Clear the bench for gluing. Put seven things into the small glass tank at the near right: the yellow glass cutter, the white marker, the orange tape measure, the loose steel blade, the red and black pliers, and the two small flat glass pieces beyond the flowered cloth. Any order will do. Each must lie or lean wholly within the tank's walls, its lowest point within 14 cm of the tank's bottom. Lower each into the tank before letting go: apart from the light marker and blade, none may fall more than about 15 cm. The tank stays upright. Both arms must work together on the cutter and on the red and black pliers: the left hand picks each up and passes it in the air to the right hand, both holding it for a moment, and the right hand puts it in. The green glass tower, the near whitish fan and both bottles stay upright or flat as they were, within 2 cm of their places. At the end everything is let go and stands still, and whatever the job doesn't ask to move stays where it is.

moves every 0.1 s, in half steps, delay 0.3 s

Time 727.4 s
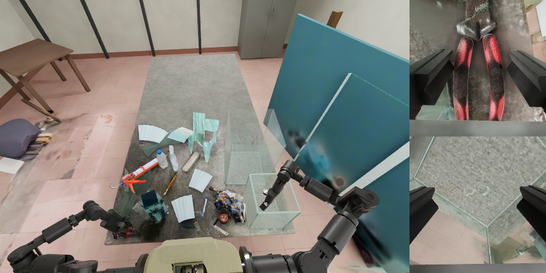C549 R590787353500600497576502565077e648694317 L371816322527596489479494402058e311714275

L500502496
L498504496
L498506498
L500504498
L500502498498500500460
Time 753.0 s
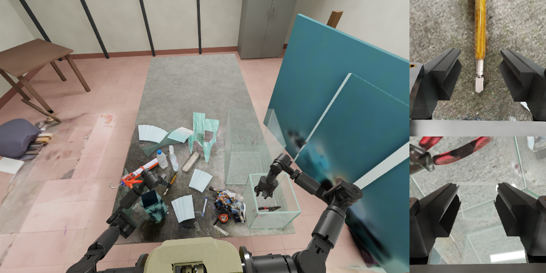C549 R585793368500600500406500534036e641702326 L425804395511596525592500460042e378748321

R500544498
R500520498
R498506500
hold
hold
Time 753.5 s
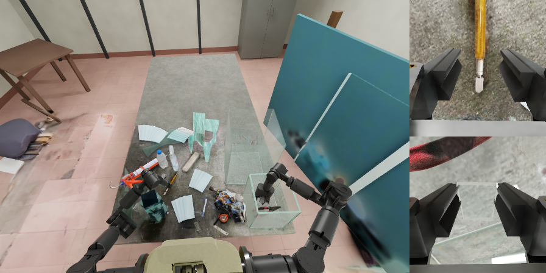C549 R585811367500600499406500534036e640710326 L425804395511596525592500460042e378749321

hold
R500498502500500500517
R500496502500500500517
R500498500500500500516
R500500500500500500506
hold
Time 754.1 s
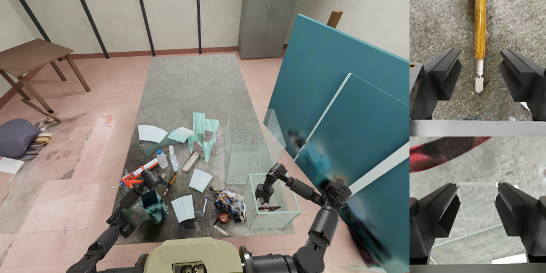C549 R585812368500600499406500534041e640711326 L425804395511596525592500460042e378749321

hold
R502472500
R500444500
R498406502
R500382500
R500370502
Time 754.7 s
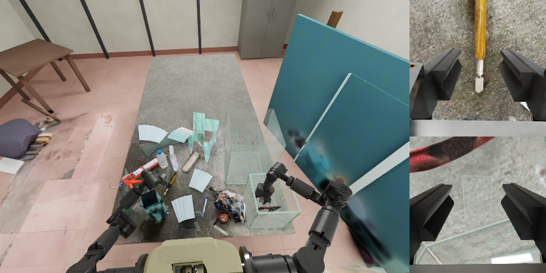C549 R585808367500600499406501534051e640709327 L425804395511596525592500460042e378749321

R500368502
R498368502
R498368502
R488370503
R480370502
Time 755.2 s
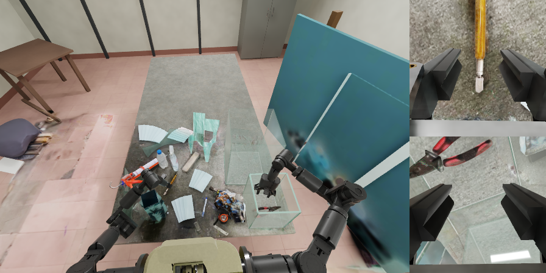C549 R585777367500600499406501534051e640696327 L425804395511596525592500460042e378749321

R460376503502500500494
R441384506502500500494
R409416507506500496495
R387448508512502495500
R377490513514500495500
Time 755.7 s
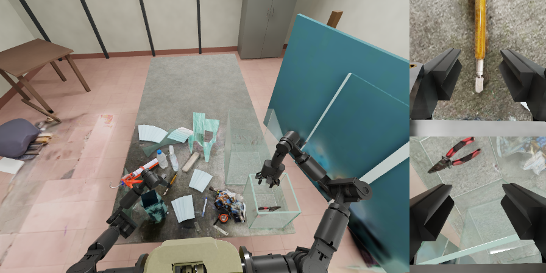C549 R579744368500600500406500534048e631681330 L425804395511596525592500460042e378749321

R376520517515500493500
R386552525513500493500
R397574530512500495500
R415592534510502495500
R427600539510502495500
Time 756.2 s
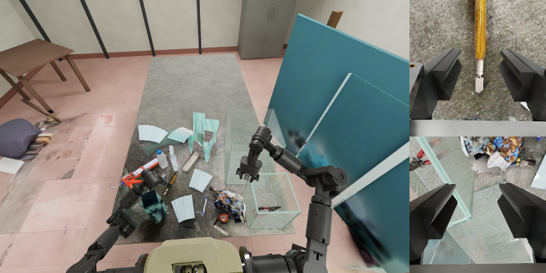C549 R550738372505599511407501536044e608674339 L425804395511596525592500460042e378749321

R441610540508500497500
R449614540508500497500
R457618541508502497500
R461618539508502497500
R465618539508502497500
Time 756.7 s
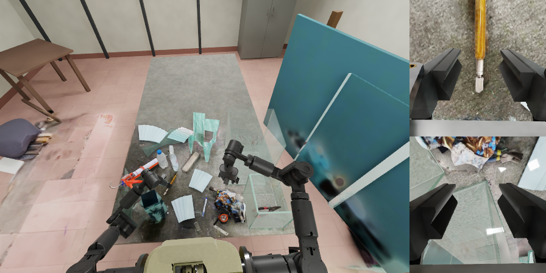C549 R530763382509597520408501538044e589685346 L425804395511596525592500460042e378749321

R465616539508502497500
R469600534508500497500
R474584526506500496500
R481558519
R487540511502500498500
